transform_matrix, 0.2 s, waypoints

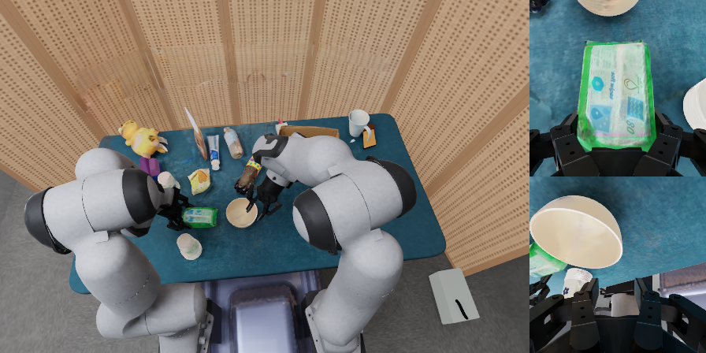R 332 -5 122, -46 54 -70, -67 -74 -13, 40. L 368 253 31, -5 -55 -83, -100 8 0, 71. Camera -99 -30 1120, 50 -2 -86, -6 -100 -2
right matrix: 0.586 -0.665 -0.463 0.332 -0.407 -0.735 0.542 -0.005 -0.701 -0.130 -0.701 0.122; gripper: 0.040
left matrix: -0.066 -0.997 -0.045 0.368 -0.830 0.080 -0.551 0.253 0.553 0.001 -0.833 0.031; gripper: 0.071

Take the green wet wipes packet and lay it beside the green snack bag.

right matrix: 0.583 -0.667 -0.463 0.335 -0.410 -0.734 0.541 -0.006 -0.701 -0.126 -0.702 0.118
left matrix: -0.065 -0.997 -0.045 0.370 -0.828 0.079 -0.556 0.253 0.557 0.001 -0.830 0.022; gripper: 0.031
